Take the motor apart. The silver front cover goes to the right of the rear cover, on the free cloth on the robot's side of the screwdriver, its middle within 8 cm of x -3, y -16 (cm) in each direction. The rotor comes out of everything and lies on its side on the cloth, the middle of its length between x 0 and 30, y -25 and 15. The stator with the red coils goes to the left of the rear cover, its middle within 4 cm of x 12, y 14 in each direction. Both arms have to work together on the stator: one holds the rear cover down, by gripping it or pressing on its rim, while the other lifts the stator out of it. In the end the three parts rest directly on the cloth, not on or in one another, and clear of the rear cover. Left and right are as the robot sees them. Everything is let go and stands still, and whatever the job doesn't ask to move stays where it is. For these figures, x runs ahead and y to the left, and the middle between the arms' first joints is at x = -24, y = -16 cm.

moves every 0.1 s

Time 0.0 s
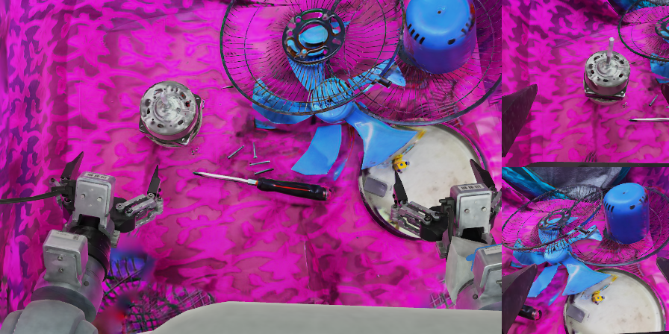C579 R564743297489556582599498514101e588669152 L459746300514557581598501482102e434670156

R495503502500499501500e500503502
R481509507500496502500e499512509
R461518514499492504500e498524520
R440526520499488506500e497535531
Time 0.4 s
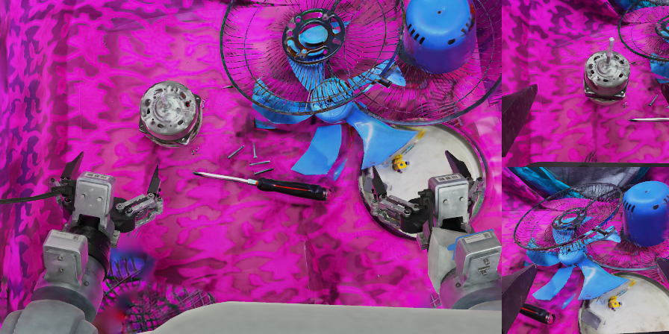C579 R557746300483556581598500520101e588673155 L459746300514557581598501482102e434670156

R424529524499483507500e496542542
R412531525499479506500e495544552
R406529526500477504500e495544561
R404527522500475502500e495540568
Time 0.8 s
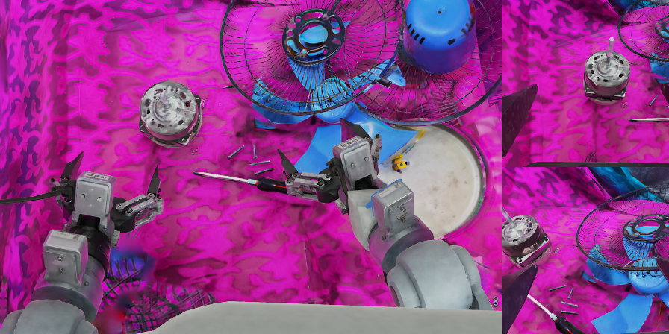C579 R518758312454554571586508550101e587691178 L459746300514557581598501482102e434670156

R408525518499474500500e495534572
R419524514500474497500e495527574
R433522512501475494500e495519571
R449522509500478492500e496512565
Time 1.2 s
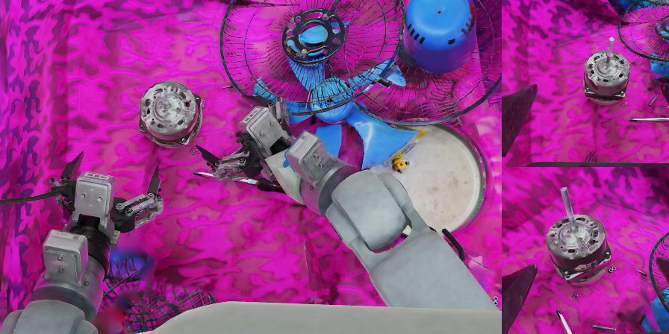C579 R488767318435557550563505577101e586701205 L459746300514557581598501482102e434670156

R464519508501482492500e496506555
R478516506501487494500e498502541
R489511503500492496500e499500525
R495506501500497498500e499500511
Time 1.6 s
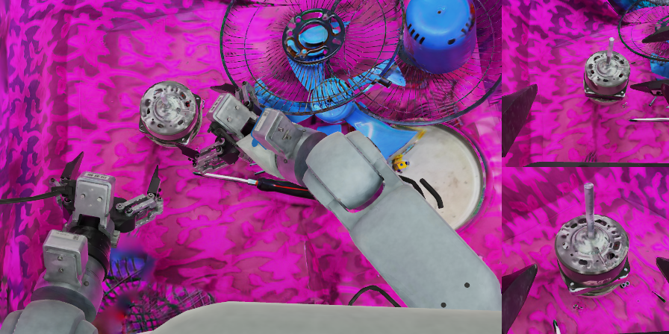C579 R480772320432561540551500586101e586703220 L459746300514557581598501482102e434670156

R498502500
R499501498
hold
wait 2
R490510503 L500500495
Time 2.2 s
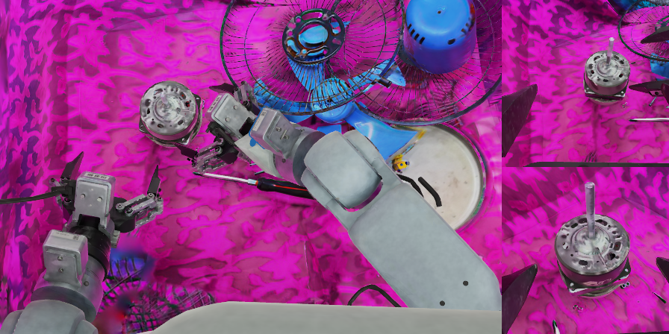C579 R479773320432561540551500586101e585703222 L460746300514557581598501482102e434669156

R482519508 L500500490
R479522509 L500500487e485486495
R483522509e487500522 L499500487e481486497
R487517508e492499522 L501500491
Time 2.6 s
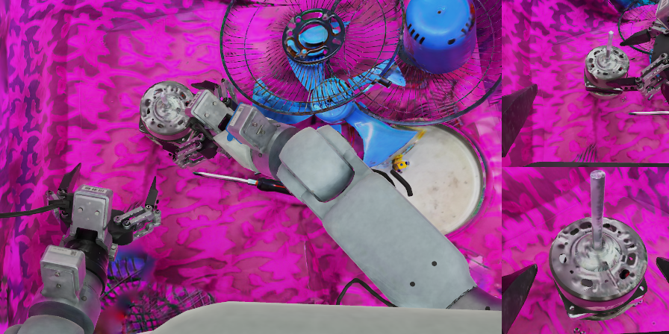C579 R472779324432561540551500586101e579704227 L459746297513557581598501483102e430665154

R489514507 L502501496
R492509505
R494506503 Le490498503
R498504502e504497512 Le488498504
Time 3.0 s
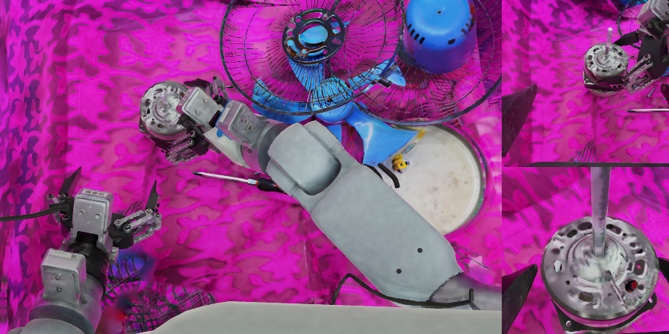C579 R468783326432561540551500586101e576704232 L459746295514558581598501483102e428664154

R498502502e506497513
R500502501501499499472
R500501501500499500472
R501500500500500500479
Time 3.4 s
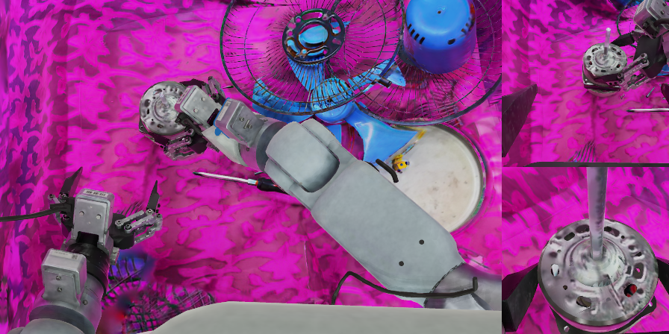C579 R468783326432561540550500586093e577703235 L459746295514558581598501482102e427664155

R500500499500500500482
R500500499500500500482
R500500499500500500482
R500498500
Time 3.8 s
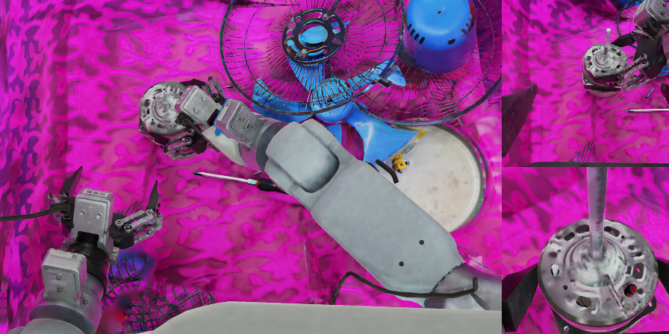C579 R468783326432561540551500586093e578703235 L459746295514558581598501482102e427664155

R500496500
R499492500
R498487501e509497507
R497482502e511496508 Le494499502
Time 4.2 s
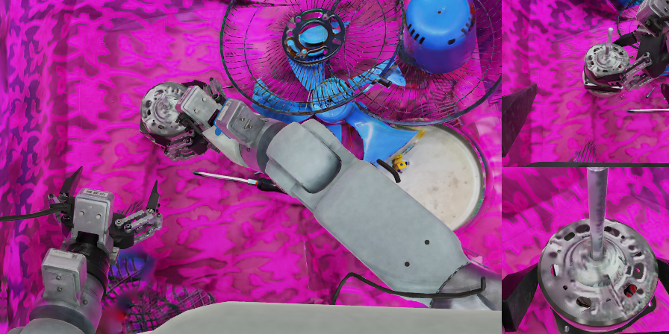C579 R469782325433563540551500586093e580702235 L459746295514558581598501483102e426664155

R496479503 Le493499502
R496476503
R496476503
R499479503
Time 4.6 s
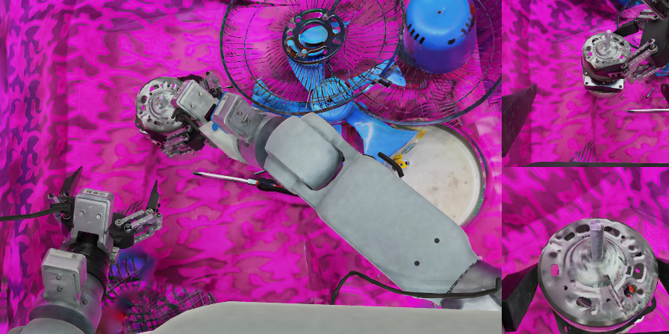C579 R468775325432562539550500587093e582702236 L459746295514558581598501482102e425664156

R499479503e510496507
R499478503e511495508
R499478503
R498478502
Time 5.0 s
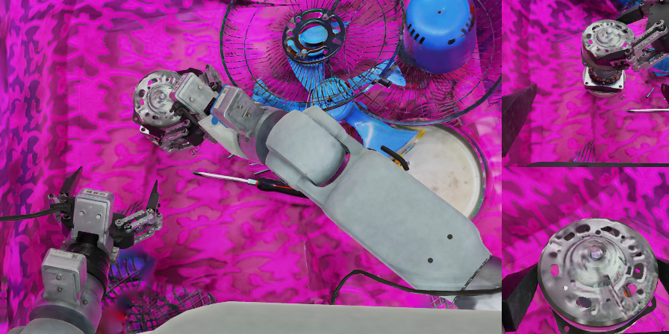C579 R468767326432562539550500586093e586700238 L459746295514558581598501483102e425664156

R498479502
R499476503
R499475504e509495509
R499479505e509495510
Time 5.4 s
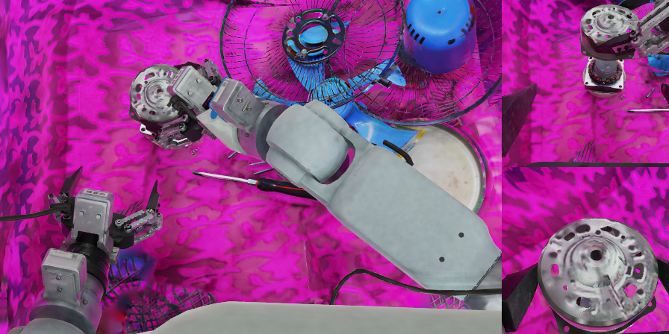C579 R468760326432562540551500586093e589699238 L459746295514558581598501483102e425664156

R499483503
R499486501
R499487502
R499488503
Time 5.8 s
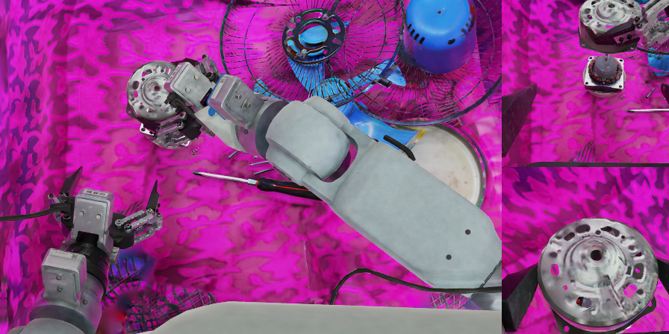C579 R468756325432562539550500587093e590699240 L459746295514558581598501483102e425664156

R500488504e506495510
R501488505e508494511
R500489503
R498492501
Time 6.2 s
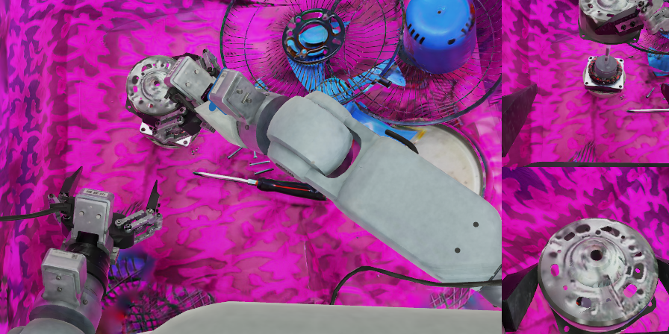C579 R468753326432562540550500586093e592697242 L459746295514558581598501483102e425664156

R499495501
R500497502e502498505
R500497502e502498505
R499497502
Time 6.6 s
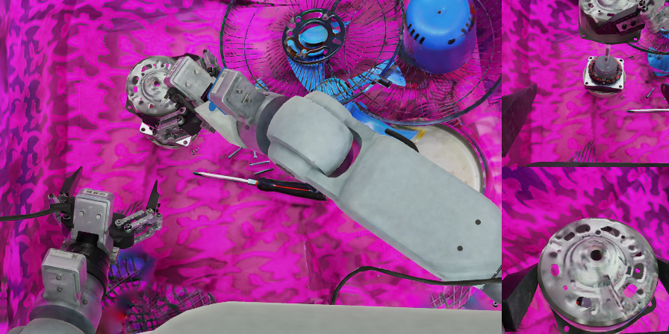C579 R468752326432562540550500586093e593697243 L459746295514558581598501483102e425664156

R499496502
R499497502
R499498502
hold
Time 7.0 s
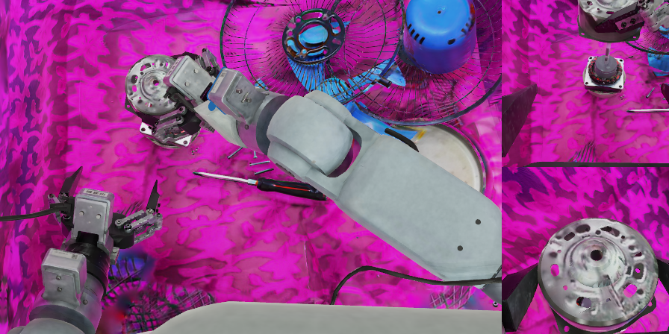C579 R468752326432562540550500586093e593697243 L459746295514558581598501483102e425664156

hold
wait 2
R515501496500498500490 L502512500500500500492
R529502492500497500490 L503524500500500500492
R539505492500497499490 L504534498499500500494
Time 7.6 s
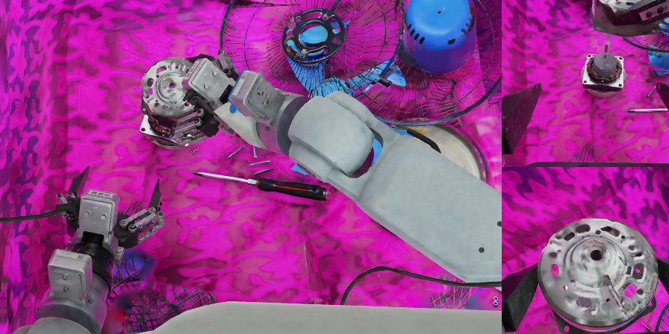C579 R475752324431562538548499588093e600694242 L460751296514557581598501482095e426667157

R524501493 L503524498
R524502492500497500490 L503522499499500500492
R528503488500496500490e528484497 L504524502500500500492
R537508488500496499490e532481495 L505530502500500500494
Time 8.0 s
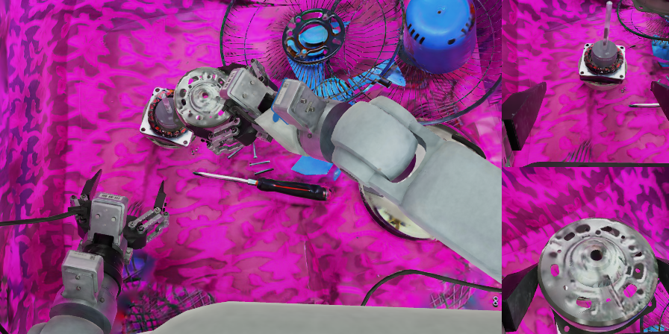C579 R486753321429561535544499590093e610689239 L462760297514557581598501483088e427671160

R523504490500497500490 L504521500e497509510
R518508485499498500490 L504517503500500500494e495509510
R519512477499497500490 L505515508502501500494
R526518474499496499490 L505518510
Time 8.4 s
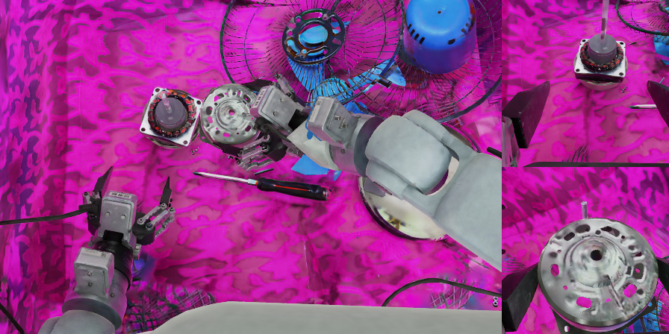C579 R495757315428561533541500591093e617685236 L463766299514555582598501482083e427676164

R517513481500497499490 L503514505
R511515479500498500490 L504509506501500499500
R509518474500498500490 L505508508
R513526467499497499490 L505510509502500499500e497510512
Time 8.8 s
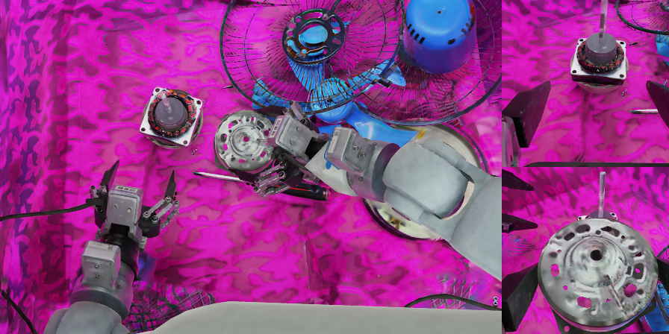C579 R499762306427561531538499593093e621683231 L465770303515553583598500483082e429680167

R510518477 L503507506e494506510
R510518478499498499490 L502508505501500500493
R509520474 L503506508501500500493
R512527467499498499490 L504507510501500500495
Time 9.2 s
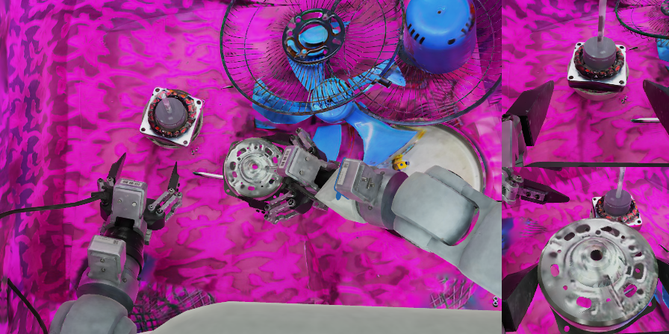C579 R502769297426561529535499594093e623682227 L466772306515551584598500483076e428682171

R509520475 L503505507
R510518478499498499490 L503505506501500500500
R510520475 L504506508502501499500e496506510
R512526466499497499490 L504507509e496507512
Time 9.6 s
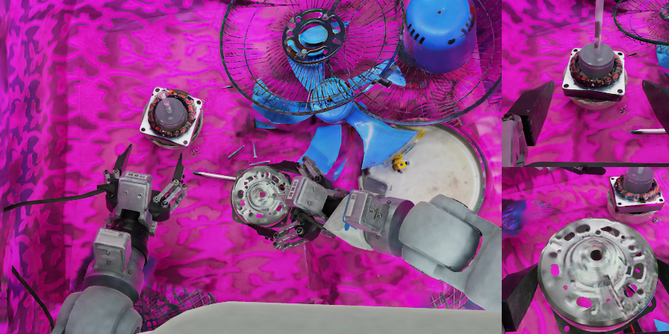C579 R505776288425561527533499594093e624681224 L468773309516549586598499482076e429685174

R509520474498498499490 L501506506
R509520479499498499490 L503505507501500500494
R509523477 L504507509502500500494
R510527473 L504507510502500500495
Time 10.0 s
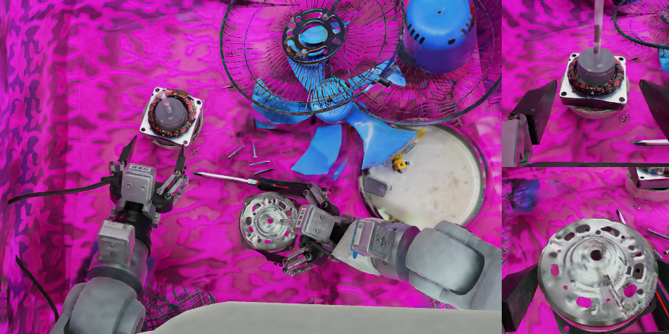C579 R508784279425561525531499595093e623682221 L469775313516547587598500482071e429687177

R507530478498499499490 L502505505e496504509
R506533486 L501503501e493501506
R505528492 L501502499
R505521494 L500502499
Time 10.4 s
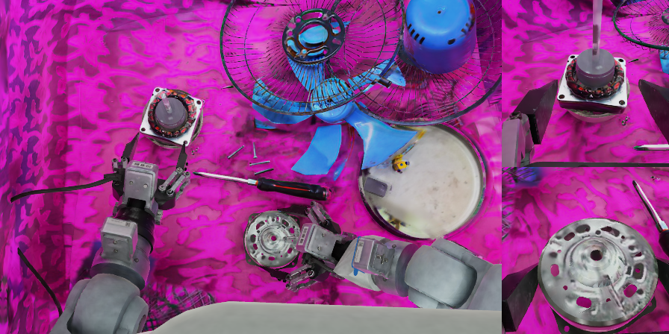C579 R509793275425561524530500595093e620684220 L469776314516547587598500482070e428688179

R502513496
R501509497
R501506497
R501504498
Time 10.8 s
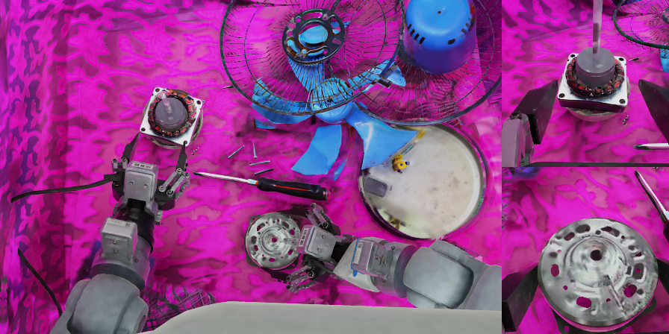C579 R510797275425562524530500595093e619686220 L469776314516547587598500482070e428688179

R500503498500499500514
R500502498500499500509
R500501497500499500508
R501502496
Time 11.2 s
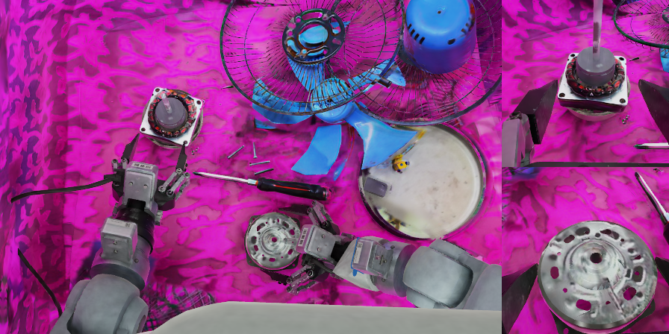C579 R509797275425561524530499595100e618686221 L469776314516547587598500482070e428688179

R502502497
R502502498
R501501499
R501496499
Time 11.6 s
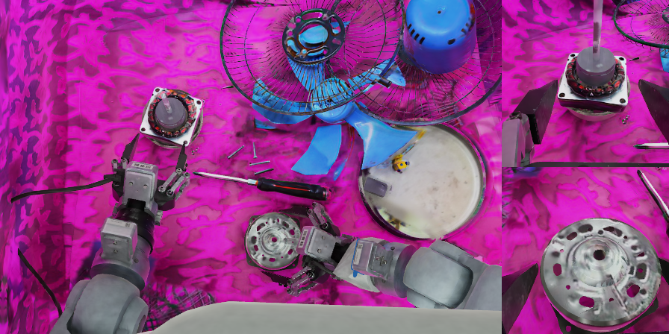C579 R510797274425561523529500596100e619686220 L469776314516547587598500482070e427688180

R500490499
R500478500 Le494499503
R499468501 Le494499503
R499465505
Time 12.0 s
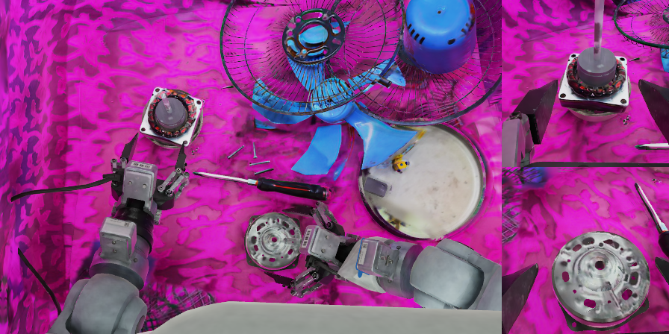C579 R511789274425562523529500596100e623682220 L469776314516547587598500482070e426688180

R498468507
R498474507
R499481506
R500485507e504496496
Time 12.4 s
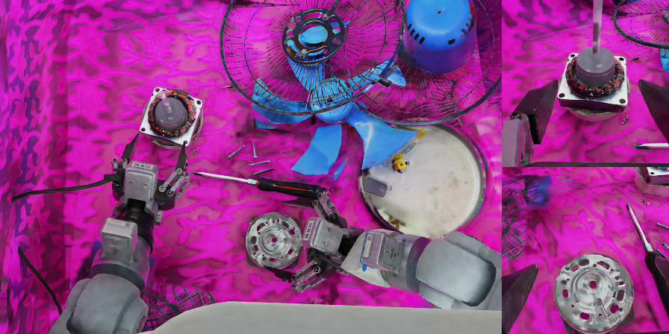C579 R510780276425562523529500596100e627678219 L469776314516547587598500482070e426688180

R501488507e503497497
R501490507
R501491506
R501491507
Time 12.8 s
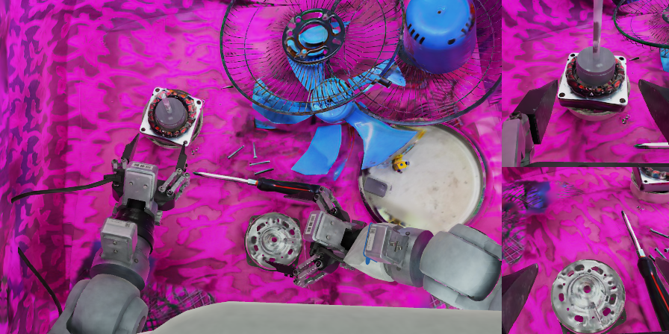C579 R511778277425562523529500596100e628677219 L469776314516547587598500482070e426688180

R501492507
R501492506
R501493506
R500496504
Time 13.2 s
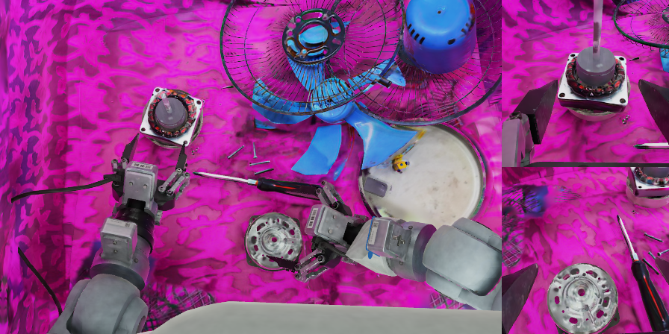C579 R511775279425562523529500596100e629676219 L469776314516547587598500482070e426688180

R500498502
R500499502
R500499502
R500499502
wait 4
L502505511
L504510522
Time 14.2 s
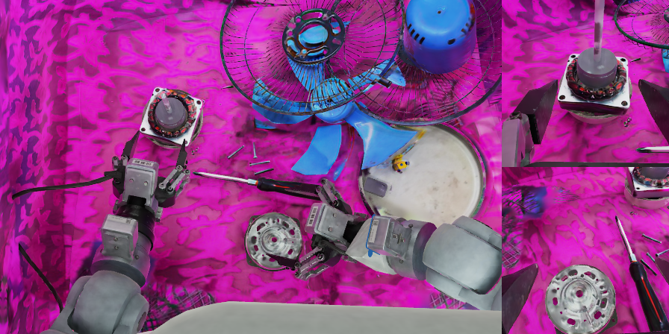C579 R511775280425561523529500596100e629676219 L469777316516547587598500482070e427690182

L505512526
L505512522
L504511517
L503510514
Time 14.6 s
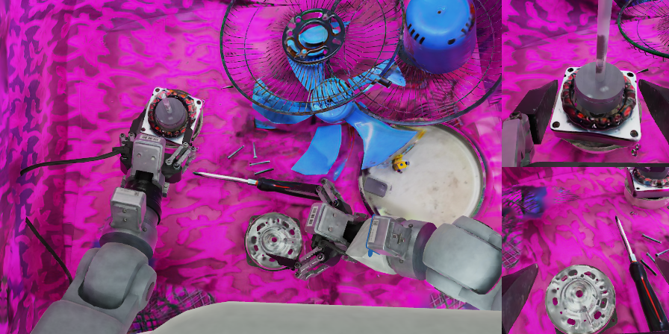C579 R511775280425561523529500596100e629676219 L471781325516546587598500482070e430694190

L502508509
L502505505e496502510
L503503502e494501507
L502502502
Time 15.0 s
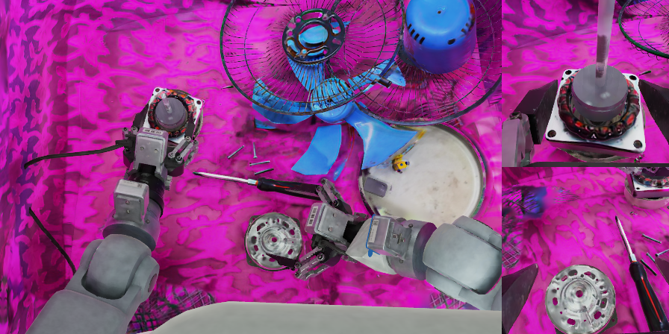C579 R511775280425561523529500596100e629676219 L472783327516547587598500482070e429696193

L501502501500500500462
L500501500500500500462
L500500499500500500472
L500500499500500500486
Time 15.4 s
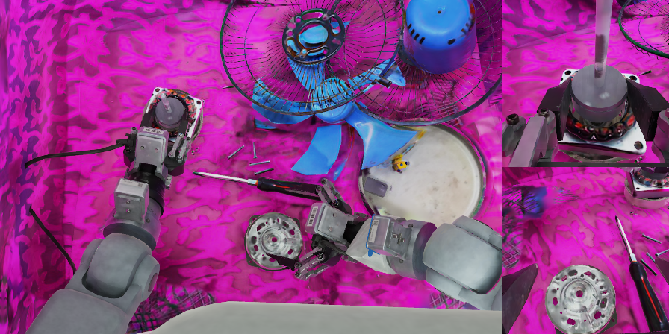C579 R511775280425561523529500596100e629676219 L472783328516547587598500482047e429696193

L500500499500500500486
L500500500500500500486
L500498500
L500496500
L500492501
L501489502
L501483502
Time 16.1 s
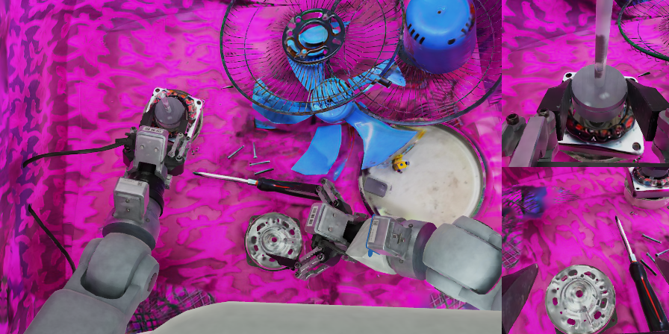C579 R511775280425561523529500596100e629676219 L472781327516547587598500482047e429695193

L500479502
L500471503e488493494
L500465503
L502461503
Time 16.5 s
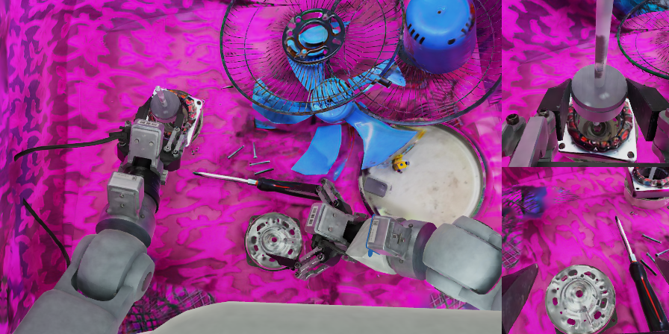C579 R511775280425561523529500596100e629676219 L471771327516548586598500482047e424692190

L503461503
L501475503
L500487503
L499497501
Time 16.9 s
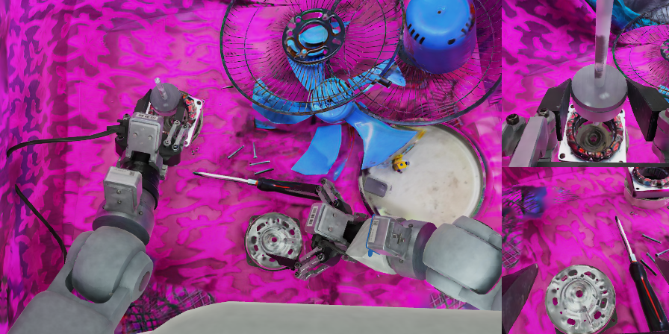C579 R511775280425561523529500596100e629676219 L472764327516547587598500482047e423690188

L499497501
L499497502
L499497502
L499498502
L500498501
hold
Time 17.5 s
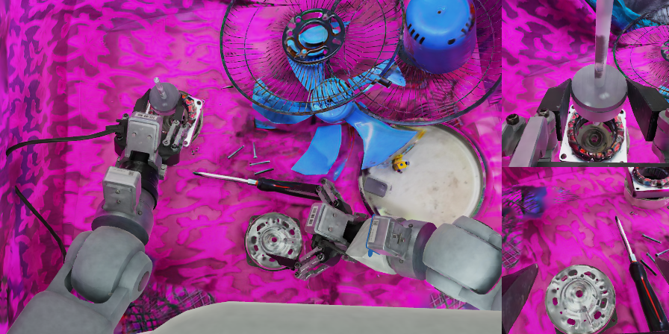C579 R511775280425561523529500596100e629676219 L472763328516547587598500482047e423690188

hold
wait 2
L501500495495496494490
L501501490491492489490
L504498488490491487490
